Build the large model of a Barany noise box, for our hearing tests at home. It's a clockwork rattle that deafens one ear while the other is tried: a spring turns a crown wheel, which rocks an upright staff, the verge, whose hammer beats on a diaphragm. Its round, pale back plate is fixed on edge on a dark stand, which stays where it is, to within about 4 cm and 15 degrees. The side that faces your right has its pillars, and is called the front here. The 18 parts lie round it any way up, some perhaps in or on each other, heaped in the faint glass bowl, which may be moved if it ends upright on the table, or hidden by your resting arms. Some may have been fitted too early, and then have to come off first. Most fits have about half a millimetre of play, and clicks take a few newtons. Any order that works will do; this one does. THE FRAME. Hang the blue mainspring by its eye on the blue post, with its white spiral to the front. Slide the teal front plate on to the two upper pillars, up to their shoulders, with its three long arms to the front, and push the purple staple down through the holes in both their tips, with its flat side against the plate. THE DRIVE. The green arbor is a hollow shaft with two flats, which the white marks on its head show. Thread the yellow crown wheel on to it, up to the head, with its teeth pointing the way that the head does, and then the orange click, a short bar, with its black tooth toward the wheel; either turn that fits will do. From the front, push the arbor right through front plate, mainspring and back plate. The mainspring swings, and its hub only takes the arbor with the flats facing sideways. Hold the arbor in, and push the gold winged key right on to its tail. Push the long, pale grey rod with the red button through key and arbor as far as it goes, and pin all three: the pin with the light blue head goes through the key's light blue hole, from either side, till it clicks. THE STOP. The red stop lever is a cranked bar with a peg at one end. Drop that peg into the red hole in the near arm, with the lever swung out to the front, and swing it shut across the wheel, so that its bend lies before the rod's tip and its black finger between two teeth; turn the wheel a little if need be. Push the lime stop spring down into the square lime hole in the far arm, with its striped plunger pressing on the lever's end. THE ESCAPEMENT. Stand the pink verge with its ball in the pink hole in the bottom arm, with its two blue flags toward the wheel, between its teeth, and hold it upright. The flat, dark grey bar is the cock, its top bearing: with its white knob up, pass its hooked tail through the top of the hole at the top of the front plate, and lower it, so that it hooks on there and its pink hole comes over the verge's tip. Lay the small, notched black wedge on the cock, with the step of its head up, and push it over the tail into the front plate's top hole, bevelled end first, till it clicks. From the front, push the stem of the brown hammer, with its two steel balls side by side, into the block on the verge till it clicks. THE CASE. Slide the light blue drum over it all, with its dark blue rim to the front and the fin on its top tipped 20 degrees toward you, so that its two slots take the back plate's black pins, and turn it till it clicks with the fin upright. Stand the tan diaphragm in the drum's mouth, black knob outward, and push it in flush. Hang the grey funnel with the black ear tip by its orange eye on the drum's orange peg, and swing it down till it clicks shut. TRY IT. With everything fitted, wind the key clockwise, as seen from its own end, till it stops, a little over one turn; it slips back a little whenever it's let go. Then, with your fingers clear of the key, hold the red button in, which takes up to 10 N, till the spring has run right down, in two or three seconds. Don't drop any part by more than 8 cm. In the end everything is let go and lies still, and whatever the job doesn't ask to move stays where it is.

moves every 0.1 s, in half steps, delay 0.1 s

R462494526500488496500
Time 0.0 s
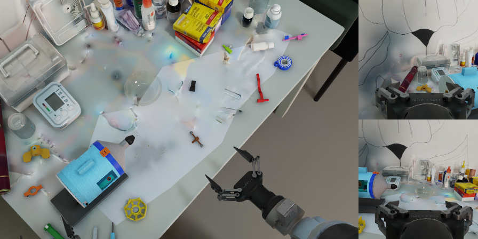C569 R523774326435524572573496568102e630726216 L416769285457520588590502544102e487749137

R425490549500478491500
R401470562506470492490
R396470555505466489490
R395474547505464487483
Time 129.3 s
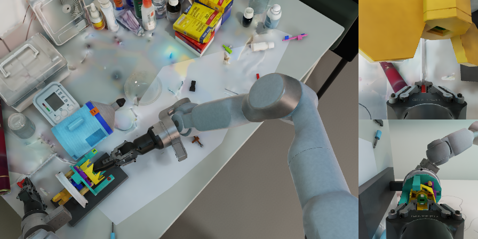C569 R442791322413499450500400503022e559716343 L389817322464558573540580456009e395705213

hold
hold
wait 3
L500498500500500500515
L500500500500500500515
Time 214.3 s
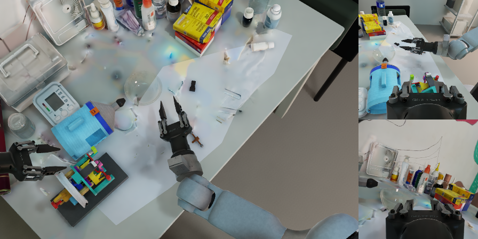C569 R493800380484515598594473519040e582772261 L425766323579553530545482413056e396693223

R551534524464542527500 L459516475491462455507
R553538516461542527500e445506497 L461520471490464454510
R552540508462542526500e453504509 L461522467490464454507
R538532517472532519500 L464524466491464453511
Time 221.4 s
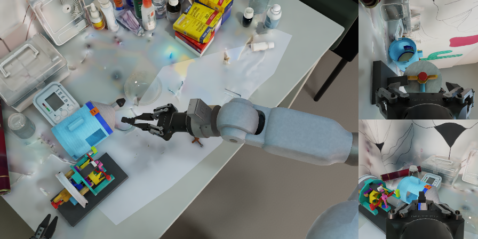C569 R466770347414549513515501599017e616732317 L418790294534494594509401490101e403722173

R426470429502444501490
R431480433500442500490
R434484440500442500490e402488564
R443496453502442501490e396486559
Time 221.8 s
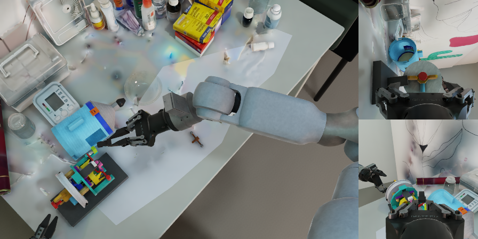C569 R453765331416548475472501596017e600732328 L418790294534494594509401490101e403722173

R450506461502442501490
R462522474500446500490
R469530482500450500490
R475542492501474498490
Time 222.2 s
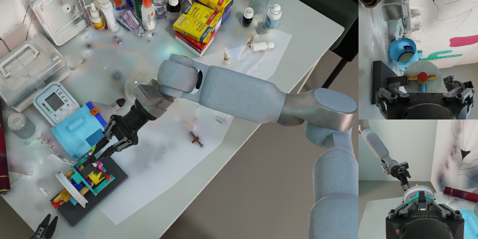C569 R446768323433547443435500576017e581730336 L418790294534494594509401490101e403722173

R476546494
R490530493
R496512494
hold
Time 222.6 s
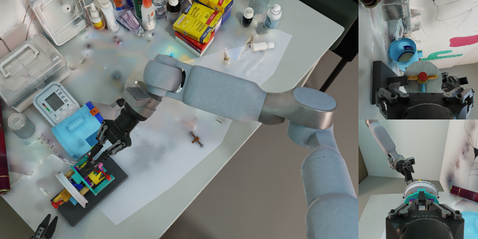C569 R443774322434548441433500575017e573731336 L418790294534494594509401490101e403722173

hold
R498504499
R498508499501498503490
R499512497
R501516498
R502514496
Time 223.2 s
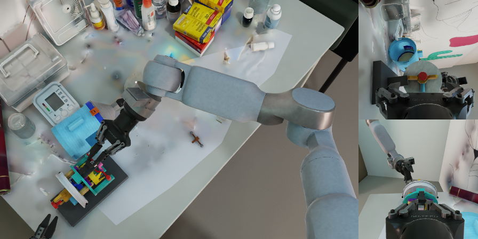C569 R442775322434547441433498574017e573732336 L418790294534494594509401490101e403722173

R501512498
R501512498
R501514498
R502510496
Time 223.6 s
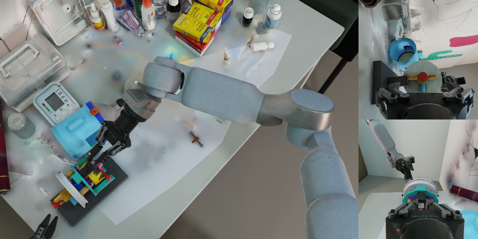C569 R442777322434547441433498574017e572732336 L418790294534494594509401490101e403722173

R501508498
R501508498
R502508496
R504508497
R504508497
R504506497
R503506499
R503506499
R503506499
R503506499
R503506499
R503504499
R503504499
R503506499
R503506499
R503506499
R503500499
R503494499
R503490499501502498490
R502486501
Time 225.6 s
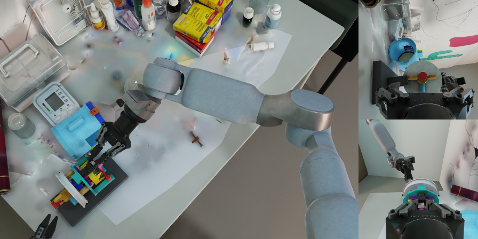C569 R443777322434548442433499575017e573732336 L418790294534494594509401490101e403722173

R499484502
R496486503
R498486504
R498486504
